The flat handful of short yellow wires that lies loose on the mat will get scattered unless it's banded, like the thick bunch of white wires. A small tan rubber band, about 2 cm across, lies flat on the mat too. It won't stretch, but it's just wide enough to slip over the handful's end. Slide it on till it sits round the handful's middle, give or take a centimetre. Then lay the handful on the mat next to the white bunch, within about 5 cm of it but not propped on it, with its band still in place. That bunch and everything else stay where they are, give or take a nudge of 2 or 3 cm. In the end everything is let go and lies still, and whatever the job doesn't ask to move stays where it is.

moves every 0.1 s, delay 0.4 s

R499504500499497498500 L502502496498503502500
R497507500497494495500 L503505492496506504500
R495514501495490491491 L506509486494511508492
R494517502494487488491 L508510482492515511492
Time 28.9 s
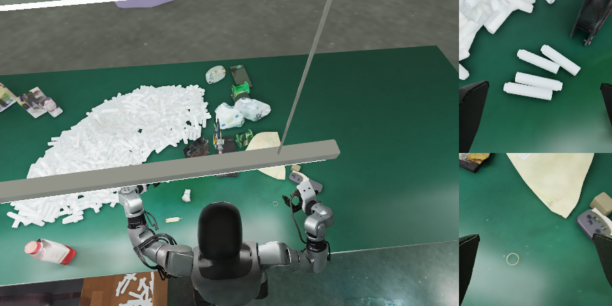C561 R561728337463559571589502545082e571724273 L418732359523559577596498472082e423720288

R494521502493485487488 L510511479491517512489
R495521502492484486493e510482501 L511511479491517511493
R496522502492484485490e510480503 L511512479491518511490
R494521502493484486493 L510511479491518511493
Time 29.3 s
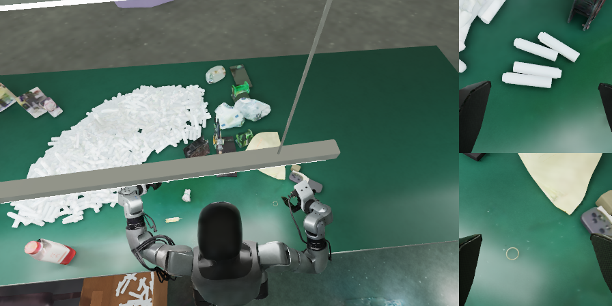C561 R560732337461564566585499552076e572722273 L419735355525565572594502465077e422719286

R492521501493484488490 L510511479491518512491
R493520502493484487493 L510512479491517512494
R495520502493484486490 L508512479491517512491
R497521502493485485493 L507512479491516512493
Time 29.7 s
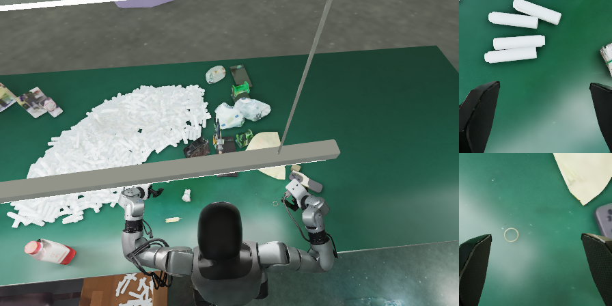C561 R558739337462577551573492568063e575717274 L422739348528577558584509446064e419716281

R497522502493485485491 L506512479490516513491
R497521502493485485494 L506513479490517513494
R498521502493485485491 L505514479490517513491
R499521501492484485494 L505516479490517512494
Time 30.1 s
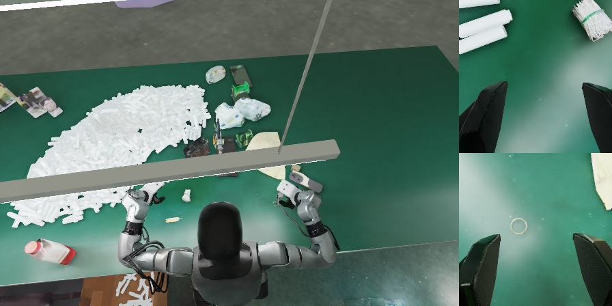C561 R554746338464586535556490582050e576713279 L426744340528586542569512429053e417713278

R500520501493484485492 L505516480491516512492e498485499
R500520501493485485495 L505517481491516512495e498486501
R501519500493486485494e493494521 L505520482490516511495
R501514502494487486500e493493520 L506521486491514509500
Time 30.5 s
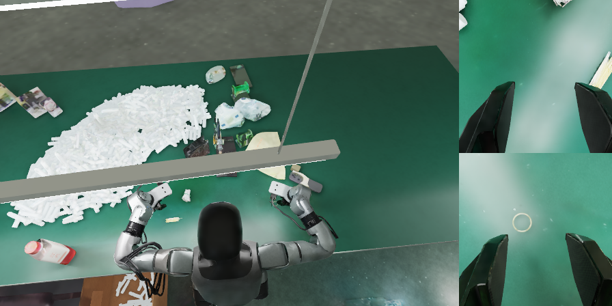C561 R552753339473594521538490592039e576710286 L429749332522594526551511415042e416709276

R503512499494490489500 L500518489493511509500
R502509500496492492500 L499516491494508507500
R502505502498494494500 L499513494496506506500
R502502504500495494500 L499511496497505505500
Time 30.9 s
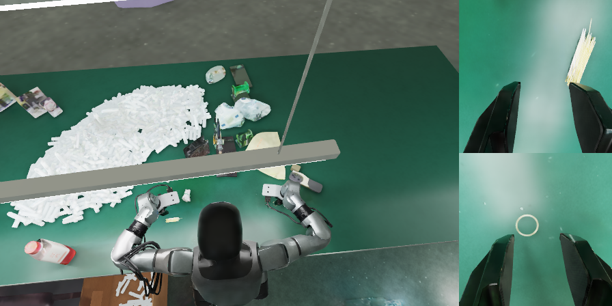C561 R550760339485599508519495598031e573709293 L431754326513598512532507405034e416706277

R502500505500496495500 L499509497498504504500
R501499505500496496500e497492508 L498508498498504504500
R501499506501496496500e498491508 L499508499498504503500e501498505
R500501502499496497500 L498508499498503504500e501497506
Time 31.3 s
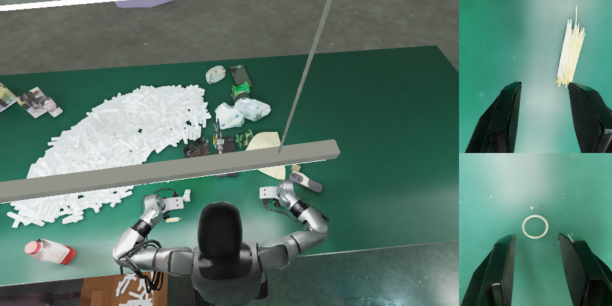C561 R550763338493600501509500600030e572709297 L432760324506600504521503402034e416707278

R499502502499497498500 L498507498498502503500
R499499504 L498506496497500502500
R499497505 L498502499
R500496505 L498501501
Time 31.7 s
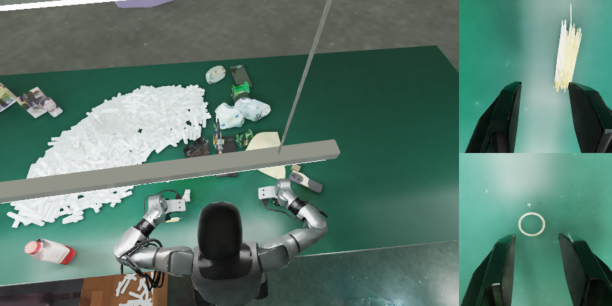C561 R551764338499600499504501600030e571707299 L432762323502600502515502401034e417708280

R500496506 L497500501
R500496505 L497500501
R500497504 L498499501
R500498503 L498499501
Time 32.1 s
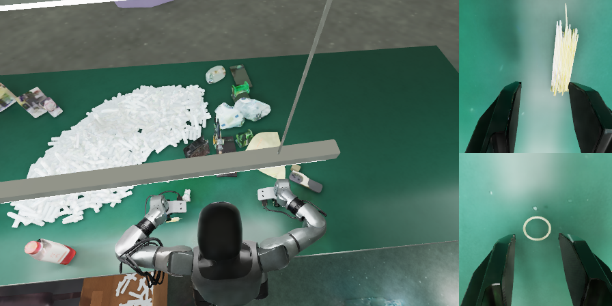C561 R551765338500600497502503600030e570707300 L432764322501600499513499401034e417708281

R501499502
hold
hold
hold
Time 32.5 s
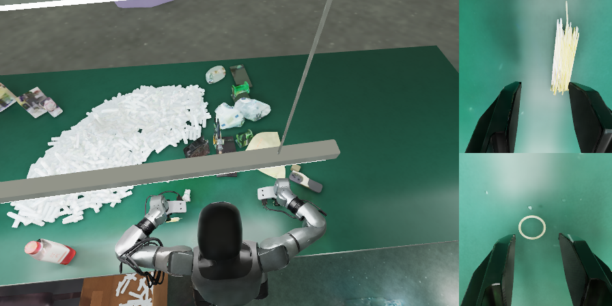C561 R551765338500600498502502600030e570707300 L432764322500600499514499401034e417708281

hold
R499501498 L500502496
R498503496 L501505492
R498506495 L502509489
R499509497 L504511489501501499500
R499511498 L504512493
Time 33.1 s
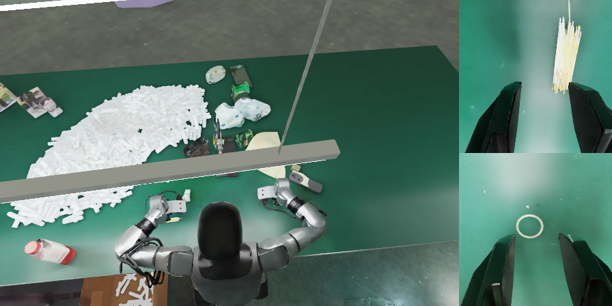C561 R551764339500600498502502600030e570707300 L432764322500600500514500401034e417708280

R499512498 L503512497
R501509497 L503508500
R500505497e500497501 L503506498
R500503497499500500485e500496501 L503505497499501499475
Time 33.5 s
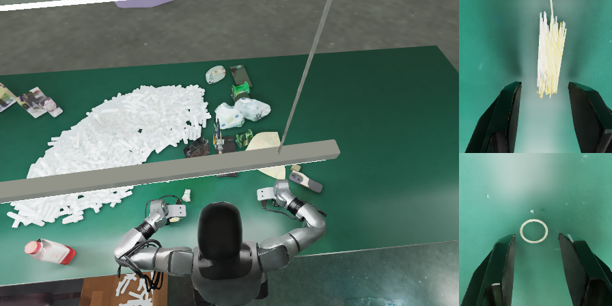C561 R550766338500600499502501600030e570708300 L431768319499600500514500401034e417708278

R499503496499500500485 L503505497499501499475
R498503495498500501492 L503505498500500499486
R499502496 L503505498
R499502497 L503505498
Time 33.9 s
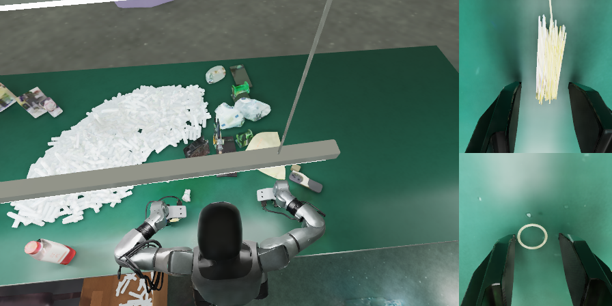C561 R551768339501600500502500600027e570708300 L431769319499600501514501401029e417708278

R500501498 L503505498
R501500499 L503504498
R501499499 L503503498
R501498500 L503502498
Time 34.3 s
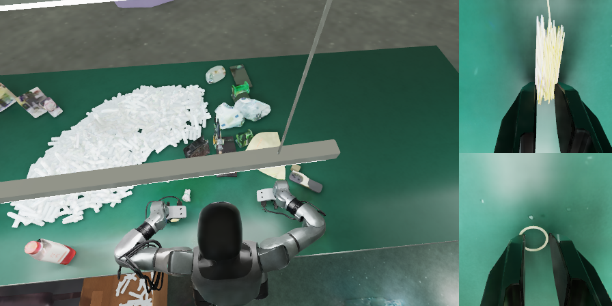C561 R550768338500600499501501600016e570708300 L431769319499600501514501401012e417708278

R500497500 L503501498
R499496501 L502501498
R499496501 L502500499
R498493501 L502497499
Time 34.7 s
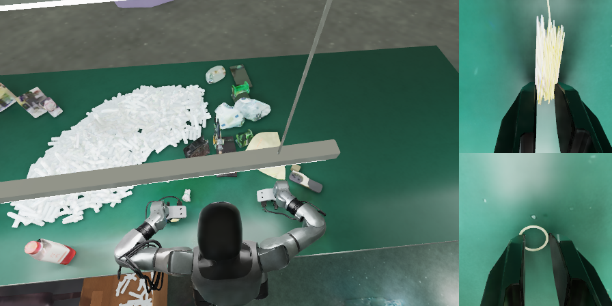C561 R550768338500600499502501600016e570708300 L431769319499600501514501401012e417708278

R499491501 L502494499
R498484502 L502486499
R498479502 L501479499
R497484502 L502484499
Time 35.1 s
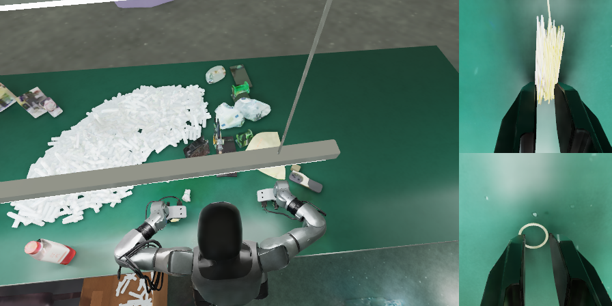C561 R551768337500600498502502600016e570707300 L431769319499600501514501401012e417708278

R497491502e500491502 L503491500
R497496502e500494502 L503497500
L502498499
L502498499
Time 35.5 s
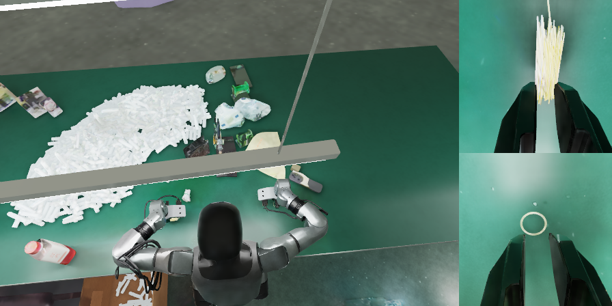C561 R551763337501600498501502600016e571705300 L431765319499600501514502401010e416706278

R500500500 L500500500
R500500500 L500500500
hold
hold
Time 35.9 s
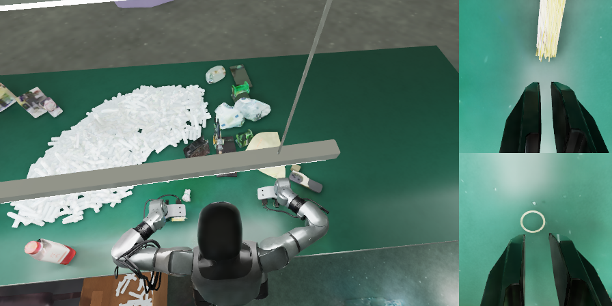C561 R550761337500600498501502600016e571703300 L432763319499600501514502401008e416705278

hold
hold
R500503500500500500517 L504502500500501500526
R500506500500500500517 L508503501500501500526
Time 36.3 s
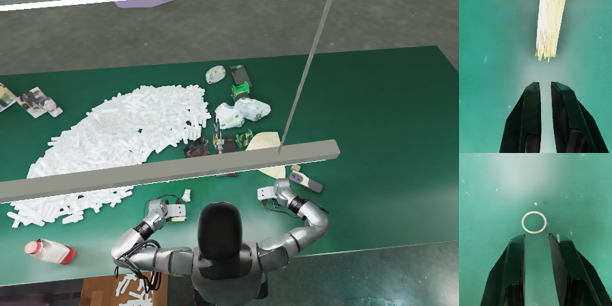C561 R550762337500600498501502600016e571703300 L432763319499600501514501401008e416705278

R500509499500500500509 L514506501500502500515
R500511499 L514508501
R501510499 L511507500499502501500
R501509499 L507508499
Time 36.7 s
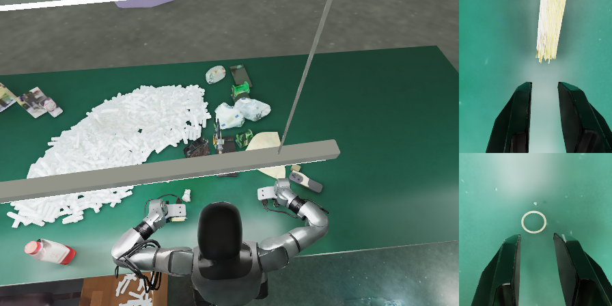C561 R550762337500600498501502600027e571703300 L433764319500600501514501401025e416705278

R501507500 L505508499
R500507500 L505508499
R500506500 L504506501
R501506500 L502506501
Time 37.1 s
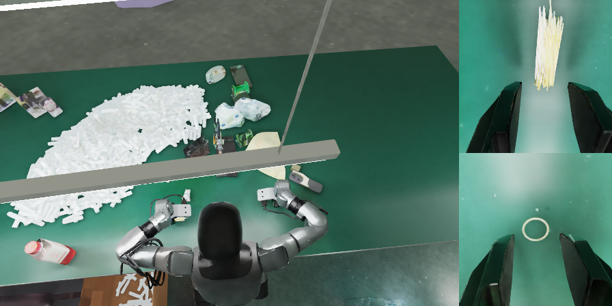C561 R550765337499600498502502600032e571704300 L438766319501600501512501401033e417709281

R502506500 L500507500
R502507500 L499508500
R501506500 L500506500
R500504500 L500505500
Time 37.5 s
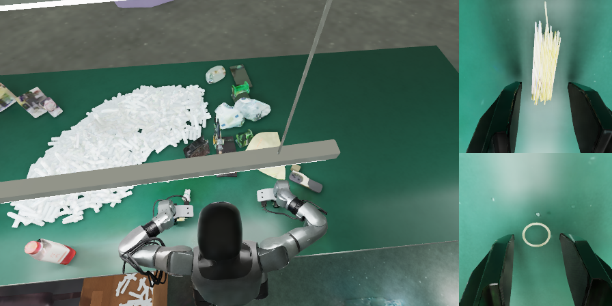C561 R550766337499600498503502600032e570705300 L439768319501600500511500401033e418711282

R501502500 L501505499
R501502500 L501505499
R501502500 L501505499
R501502500 L501505499
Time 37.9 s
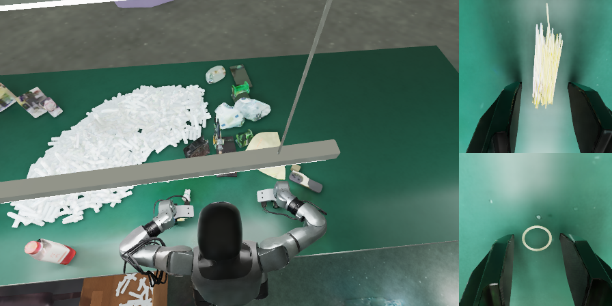C561 R550768337499600498503502600032e570706300 L439769319500600500512500401033e418712282

L501505499
L501505499
L501505499
L501505498
L501505498
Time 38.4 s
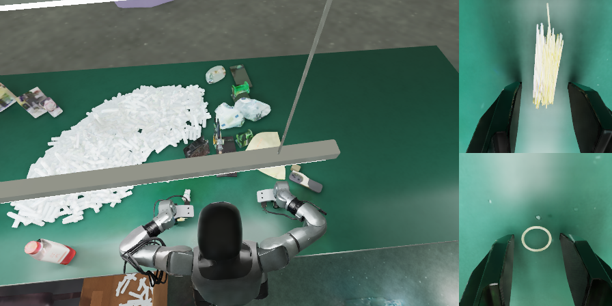C561 R550768337500600498502502600032e570706300 L439769319500600500511500401033e418712282

L501504499
R500502500501500500500 L501503499
L501503498500501500476
L501503498500501500476
L500503498500501500486
L500503498
R500502499 L500503498
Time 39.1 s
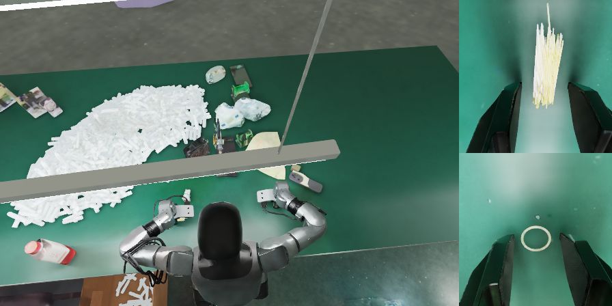C561 R550768337500600499502501600032e570706300 L439769319500600500511500401028e418712282

R500502499 L500503498
R500502499 L500503498
R500502499 L500503498
R500502499 L500503498
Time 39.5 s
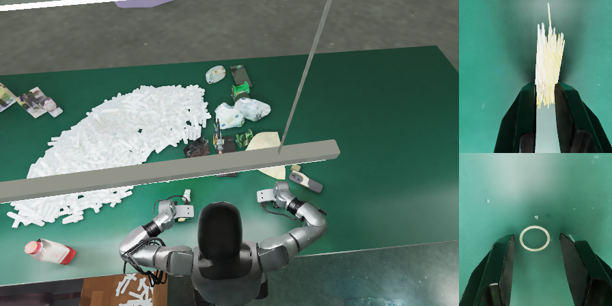C561 R550768337500600499502501600032e570706300 L439769320500600501511501401012e418712282

L500503498
R500502499 L500503498
R500502499 L500503498
R500502499 L500503498
R500502499 L500503498
R500502499502500500500 L500503498
R500502500503500500500 L500503498
R499502499 L500503498
R500502499 L500503498
R500502499 L500503498
R500502499 L500503498
R500502499 L500503498
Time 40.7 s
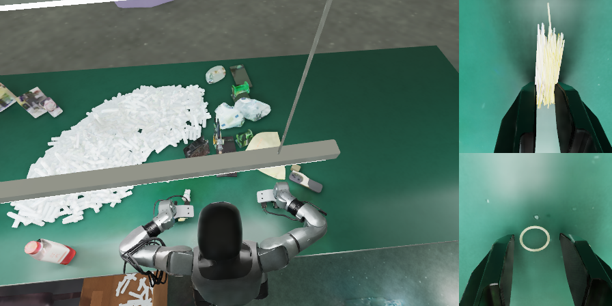C561 R550768337500600501501499600032e571706300 L439769320500600501511501401012e418712282

R500502499 L500503498
R500502499 L500503498
R500502499 L500503498
R500502499 L500503498
R500502499499501500500 L500503498
R500502499499501500483 L500503498
R500502499499501500483 L500503498
R499502499500500500490 L500503498
R499502498 L500503498
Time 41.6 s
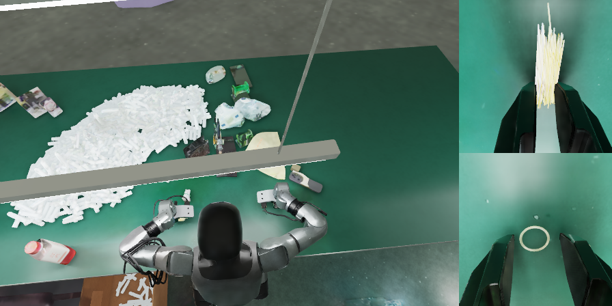C561 R550768337500600502501498600032e571706299 L439769320500600501511501401012e418712282

R500502498 L500503498
R500502499 L500503498
R500502498 L500503498
R500502498 L500503498
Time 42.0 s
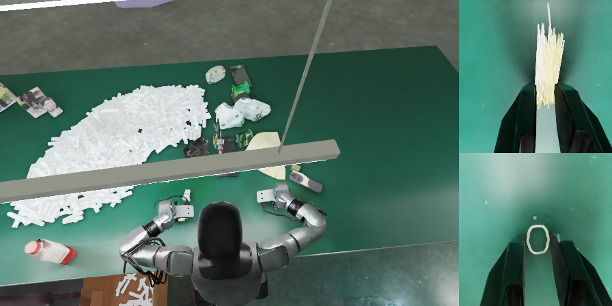C561 R550768338500600502502498600016e571706300 L439769320500600501511501401012e418712282

R500502498 L500503498
R500502498 L500503498
R500502499 L500503498
R500502498 L500503498
R500502498 L500503498
R500502498 L500503498
R500501499 L500502499
R500500499 L500502499
R500499499 L500501499
R501498499 L500500499
R500498499 L500499499
R500497499 L500498499
R500494500 L500495499
R500490500 L500492500
R500483500 L501485500
R499478501 L501480500
R499483501 L501485500
R498490500 L501493500
R498495500
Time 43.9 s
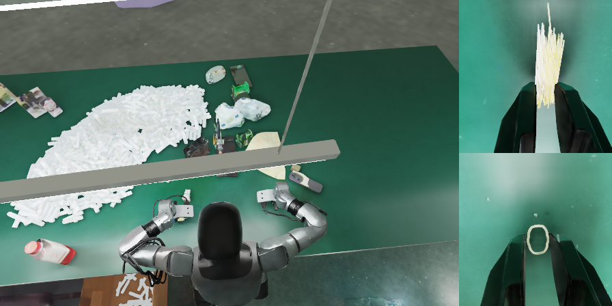C561 R551767337501600502501498600016e571706299 L439767319500600501510501401012e418711282

R499496501
R499496501
R499496501
R499497501
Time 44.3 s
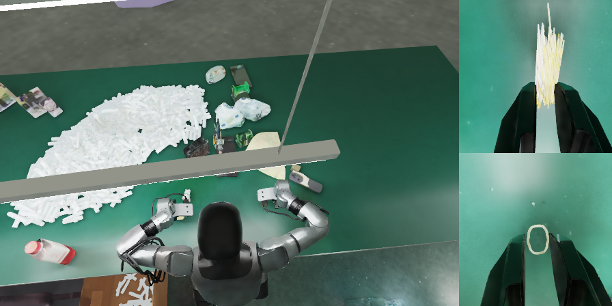C561 R551763337501600502501498600016e571703299 L439763320500600501510501401012e417709282

hold
hold
hold
hold
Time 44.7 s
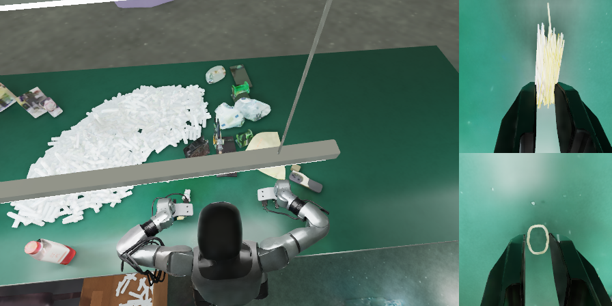C561 R551762338501600502501498600016e571703299 L439762320500600501510501401012e417709282

R496498500503498501500 L502498502
R492495501506496503500 L503495504501502500500
R486491502511492505500 L506492506501504500500
R481488503514489507500 L508490507502506500500
R477487503516487508500 L509488510503506500500
R475486503517486509500 L510488509502507500500e502491510
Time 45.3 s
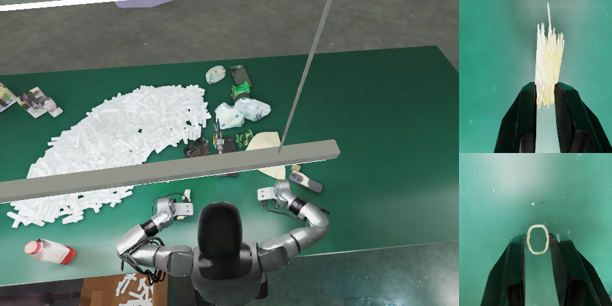C561 R550761338500600503501497600016e572702299 L440762320500600501510501401012e418708282

R474486503518486509500 L511488510502507500500e502490511
R474486503518486509500 L510490508501506499500
R473487502517486509500 L510495507500506499500
R473488502517486509500 L511494510501506499500
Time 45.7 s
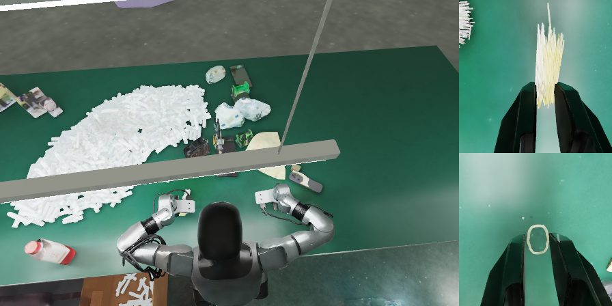C561 R545758338492598519491481598016e574700295 L442757324501600505505505400012e418707285

R473490501517486509500 L511493513502506500500
R473491501518486509500 L510493515503506501500e505493513
R474490502519486509500 L510494516503506501500e505491514
R474491501518486508500 L510496514501506500500
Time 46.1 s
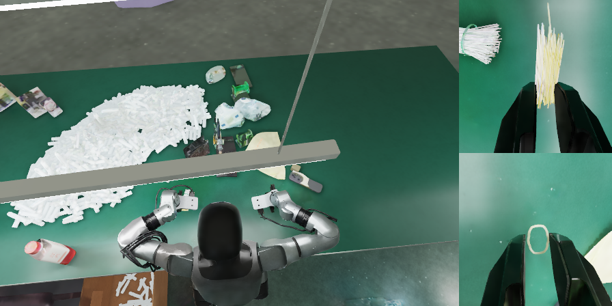C561 R537753339479591536479460589016e576698290 L446753327502600508497508400012e419705289

R473491501518486508500 L510500512500506499500
R473493499518486508500 L511497514501506499500
R473496497517486508500 L510495516502506500500
R473496496517486508500 L511495517503506500500
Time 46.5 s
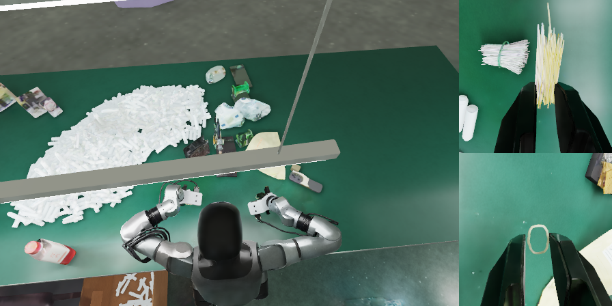C561 R528750340463579549472440575016e577698288 L451749333503599513489513401012e421703293

R474497496517487507500 L509495518504506501500e507492512
R475498496516487507500 L510495518504506500500e507490512
R474498495516486507500 L511497516502506500500
R475498496516486507500e495523499 L512500515501506499500
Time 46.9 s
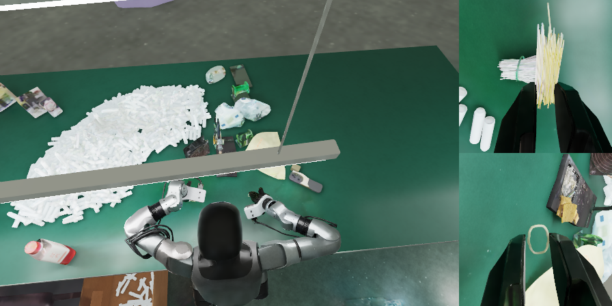C561 R519747341448563558469423555016e577701287 L455747337505599513483514402012e423703297

R473498495517486507500e493524500 L512497517502506500500
R473497496517486507500 L511495518503506500500
R474497497518486507500 L512494518504507500500
R473500495516486507500 L511494518504506500500e509492510
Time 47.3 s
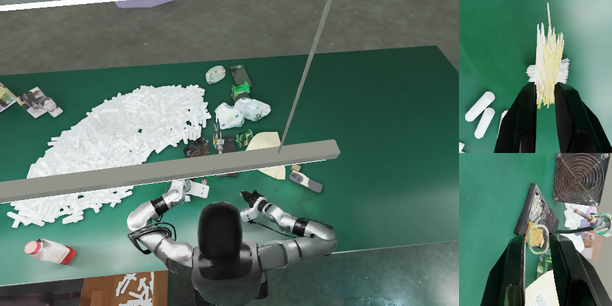C561 R511745341434545561470411534016e576707287 L458745344506598517476518405012e426701301

R471500495516486507500 L514494517504507500500e510491511
R473501495515487506500 L514496514503506500500
R481502495510490504500 L511499508501504500500
R484504496506493503500 L508498505502502500500
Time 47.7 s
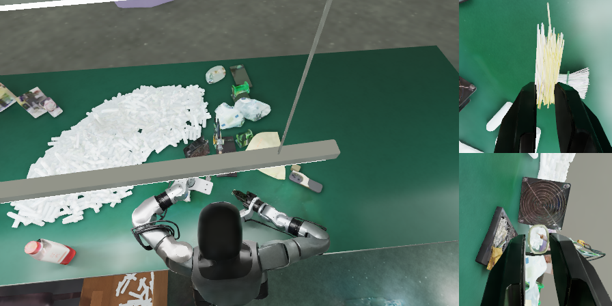C561 R502743342422525558475403509016e573715289 L463744349508598520469521407012e429701305

R485503498505494503500 L508498502
R484503499504494503500 L508498501502502500500
R488503498504495501500 L508498501
R489503497503495501500 L507497501
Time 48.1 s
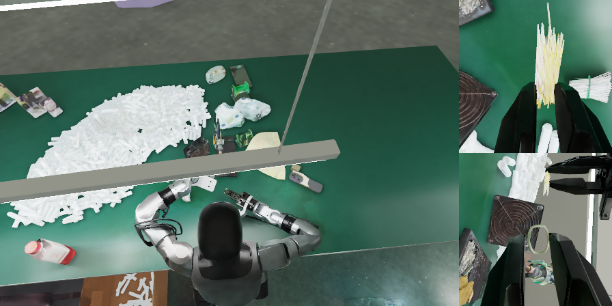C561 R494742343414511551482402490016e568720293 L466743353510597522464524410012e431699307

R490502497503496502500 L506497502e503493502
R489502497502496502500 L506497502502502500500e502492502
R489502497502496502500 L505499500
R490502496502496501500 L504501499
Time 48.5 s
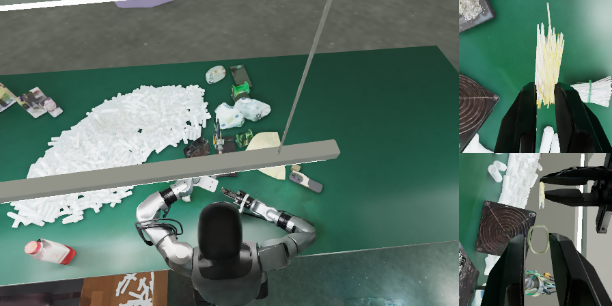C561 R490742344412505547485403483016e565722295 L468743352510597522463524410012e432699308

R493502495501497501500 L503499501
R496502494 L502498502
R496501494 L502498502
R496501494 L502498502
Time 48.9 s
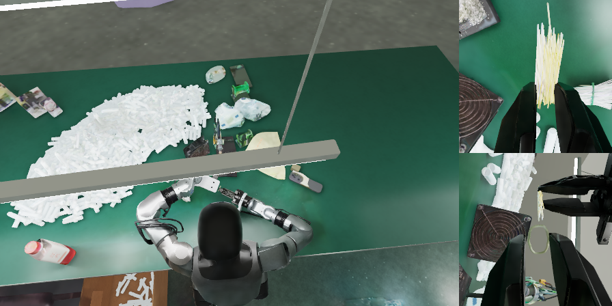C561 R487742345411502545487403479016e563724297 L470743352510597523462525411012e433697308

R496501494 L502498502
R497501496 L502498502
R498500497 L501499501
R499500498
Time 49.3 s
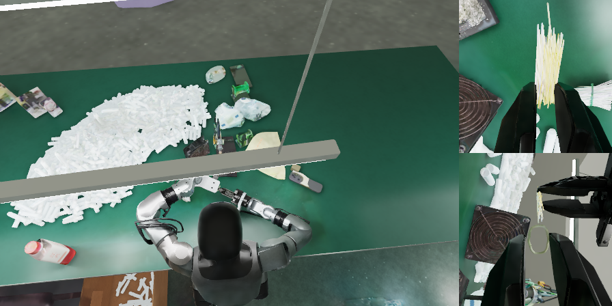C561 R487742345410502544488403478016e562724298 L470743352510597523462525411012e433697308

hold
hold
R499498501
R499496502
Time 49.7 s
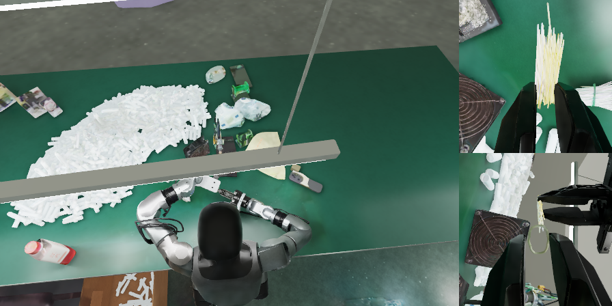C561 R486742344410501543488403479016e562724298 L470742352510597524461526412012e433697308

R496496504
R494495506
R494496507500500500500
R496499508
R495499507
R494500506
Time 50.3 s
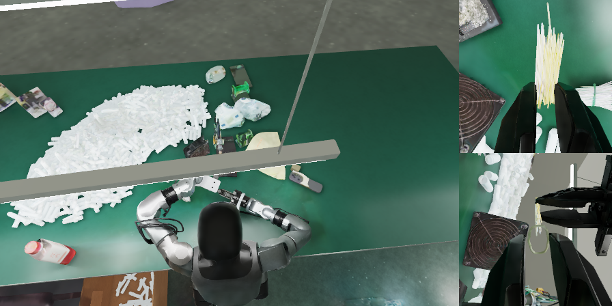C561 R485741344409501542489403478016e562724298 L470742353510597524461526411012e433697308

R495500506
R498500505
R500500504
R501500503
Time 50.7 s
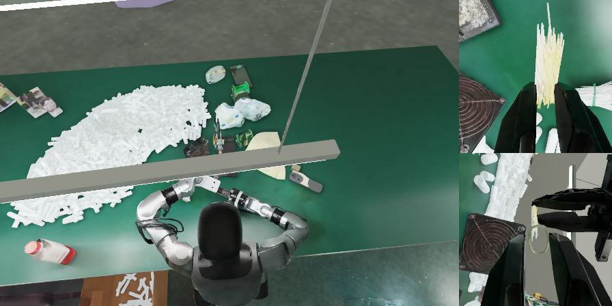C561 R483741345409501541489403477016e560724300 L470742353510597524461526411012e433697308

R501500503
R501500503
R501500503
R501500503
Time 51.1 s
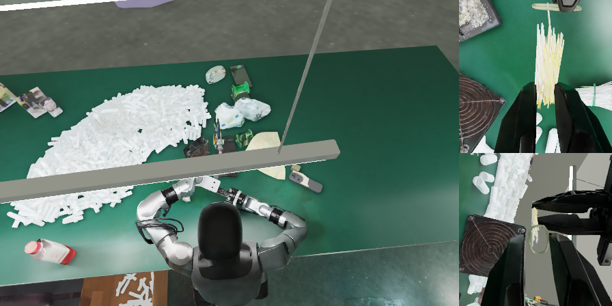C561 R482741346409501541488403478016e559725300 L470742353510597524461526411012e433697308

R500499502
hold
hold
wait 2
R498499502
